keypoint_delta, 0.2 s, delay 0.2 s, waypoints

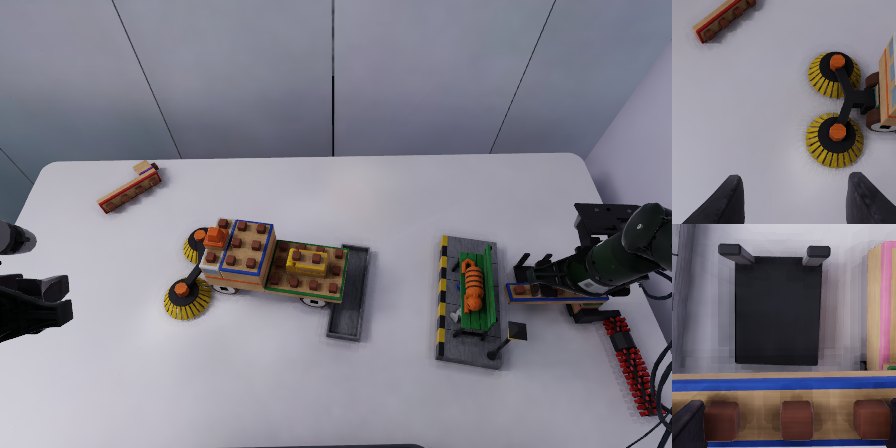R 359 616 288, -1 98 18, 100 1 1, 77. L -331 427 202, 4 72 70, 100 -1 -4, 46. Camera 704, 0 83 55, 100 0 0

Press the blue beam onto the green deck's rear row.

R496441505540501501460500500 L499500501506502497497502499
